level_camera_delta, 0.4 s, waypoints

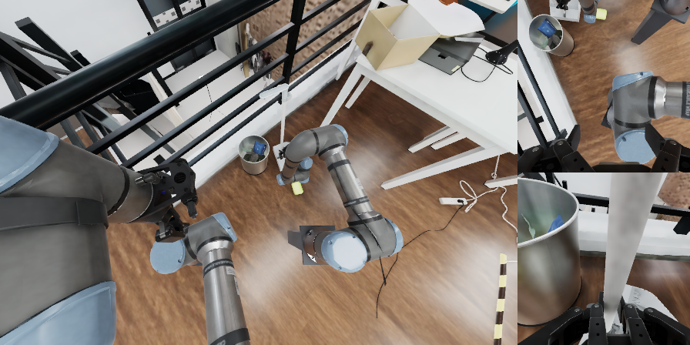R 179 1095 572, -41 65 64, 78 -12 62, 21. L -196 400 43, 0 100 0, 39 0 -92, 87. Camera 1322, 0 94 33, 100 0 0

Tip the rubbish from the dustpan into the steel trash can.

R502505493500500498479 L500500500500500500500
